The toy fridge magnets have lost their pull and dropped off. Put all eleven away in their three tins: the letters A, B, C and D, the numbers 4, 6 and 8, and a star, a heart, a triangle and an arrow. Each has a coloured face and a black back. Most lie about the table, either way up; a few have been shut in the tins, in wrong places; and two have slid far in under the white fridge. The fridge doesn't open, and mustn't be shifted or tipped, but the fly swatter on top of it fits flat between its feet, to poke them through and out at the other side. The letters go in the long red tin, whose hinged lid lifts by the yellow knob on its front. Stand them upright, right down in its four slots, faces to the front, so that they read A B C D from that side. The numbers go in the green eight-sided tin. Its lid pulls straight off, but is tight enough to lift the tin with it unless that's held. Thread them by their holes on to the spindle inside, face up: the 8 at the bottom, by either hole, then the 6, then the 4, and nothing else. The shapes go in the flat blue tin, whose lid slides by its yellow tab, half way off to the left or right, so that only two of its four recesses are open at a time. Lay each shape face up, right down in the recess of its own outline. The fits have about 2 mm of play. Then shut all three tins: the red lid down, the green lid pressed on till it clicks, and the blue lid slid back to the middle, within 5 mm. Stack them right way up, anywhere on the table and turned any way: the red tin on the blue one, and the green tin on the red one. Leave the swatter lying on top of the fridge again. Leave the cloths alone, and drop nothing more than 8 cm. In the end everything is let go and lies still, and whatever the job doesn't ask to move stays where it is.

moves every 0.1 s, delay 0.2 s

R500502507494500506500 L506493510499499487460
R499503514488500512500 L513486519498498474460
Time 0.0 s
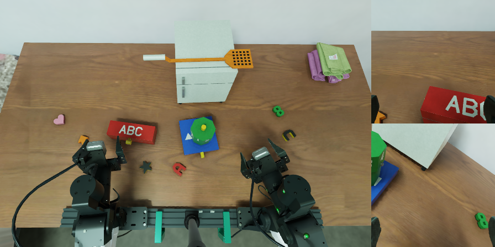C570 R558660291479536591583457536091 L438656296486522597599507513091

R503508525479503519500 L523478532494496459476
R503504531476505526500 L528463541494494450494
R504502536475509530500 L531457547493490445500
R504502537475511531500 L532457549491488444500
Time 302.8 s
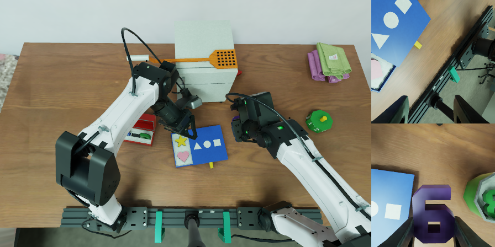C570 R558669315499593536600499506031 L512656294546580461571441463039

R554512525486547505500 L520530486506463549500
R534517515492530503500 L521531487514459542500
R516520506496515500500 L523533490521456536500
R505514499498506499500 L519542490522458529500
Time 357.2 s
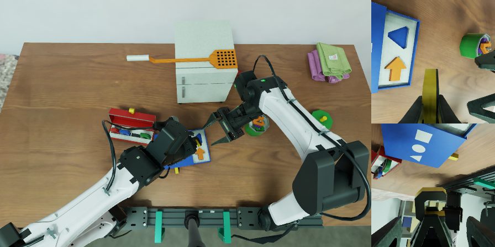C570 R525659300432568473548513413058 L507662293553575539571435529011

R574518545522484495500 L424509531489456507500
R573518545523484494500 L422508532489454507500
R565520551525482492500 L422507533490454507500
R559523555525481490500 L422507534490454507500
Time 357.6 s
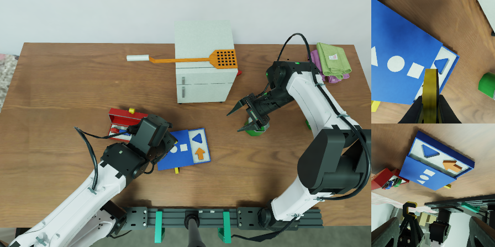C570 R548662314437576481557528422059 L484668298528586542558450565011

R549526563527478487500 L429508531491458507500
R543529570529477485500 L435509528493463507500
R542530573530476483500 L458510520497475504500
R543530573529476481500 L477510514500486503500
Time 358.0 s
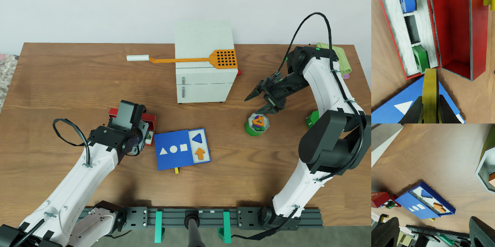C570 R565669337451587497576541450059 L459675306501594533524468592011

R547531571527476478500 L491503510503493501500
R549531570525477476500 L493501505501495501500
R536531565522479475500 L492500502500496502500
R523531560520481475500 L493500501500496502500
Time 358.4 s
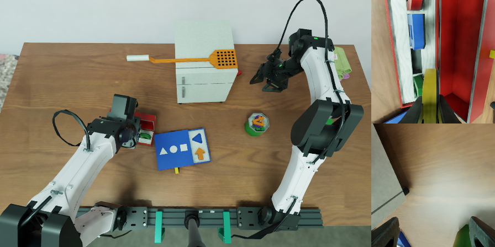C570 R575676359466593515591536479059 L458677309498594534519467592011

R495528552516484475500 L493500502500496502500
R467526547514485475500 L493500501500496501500
R450523538511487480500 L494499501500497501500
R449522530508490484500 L496499501
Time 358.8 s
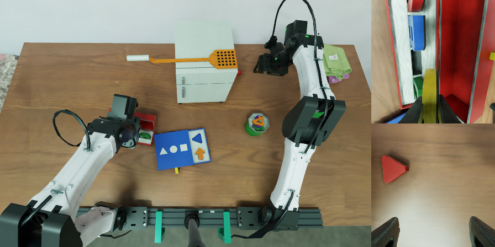C570 R574682380487593535599512506059 L456677309497594534518467593011

R476519518504496489500 L498499501
R498515511502500493500
R508512506500502496500
R509511506500502497500
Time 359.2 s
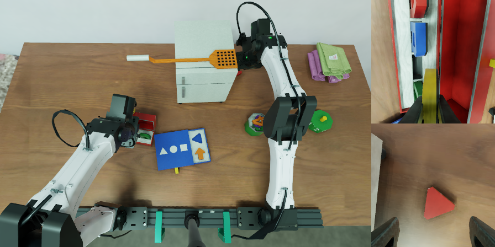C570 R562685384492592539599502515059 L456677309496594534517467593011

R508510506
R508512505
R506512502
R505508500
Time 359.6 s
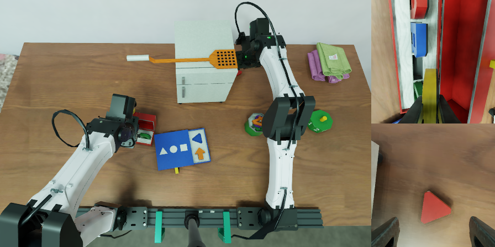C570 R562685386494592540599500515059 L456677309496594534517468593011

R504501501
R503498501
R501498501 L501499501
hold
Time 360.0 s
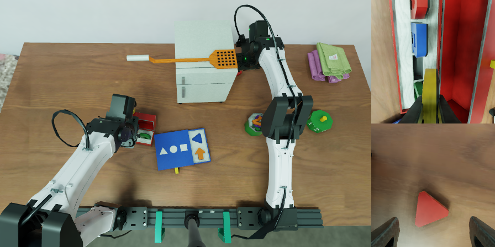C570 R564687386495592539599500514059 L456677309496594534517468593011

hold
L501499501
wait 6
L500501499
L499503497500501501500
L499504496
L499506494499501502500
L498509494
L497511495
L497514494
L497518492497500502500
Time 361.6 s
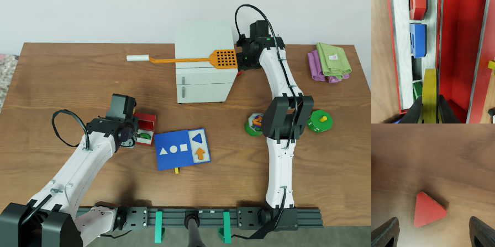C570 R564687386495592539599500514059 L456677310496594535517466593011

L497520490497500502500
L497519491497501502500
L497519490497501502500
L497518491497501501500
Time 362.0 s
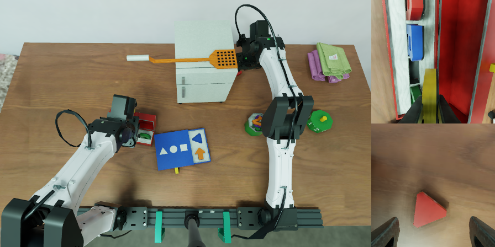C570 R564687386495592539599500514059 L455680310495593535517466593011

L497519490497501501500
L498519491497501501500
L499517490497501501500
L499516490497501501500
